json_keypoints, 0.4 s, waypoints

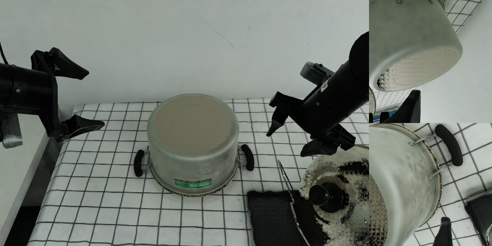R 329 -149 179, 20 25 -95, -47 -82 -32, 65. L 361 214 268, 50 -54 -67, 86 34 37, 100. Camera 17 34 572, 68 3 -73, 0 -100 -4
{"right": {"points": [304.9, -178.5, 293.1, 349.0, -113.9, 192.7, 309.3, -183.6, 166.1]}, "left": {"points": [300.6, 279.4, 348.5, 412.9, 234.5, 290.2, 309.0, 193.8, 245.4]}}

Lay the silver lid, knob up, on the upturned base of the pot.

{"right": {"points": [247.5, -175.0, 316.3, 286.9, -110.4, 214.2, 279.9, -191.2, 194.5]}, "left": {"points": [300.1, 278.4, 354.9, 414.4, 230.1, 303.6, 312.2, 194.9, 250.4]}}
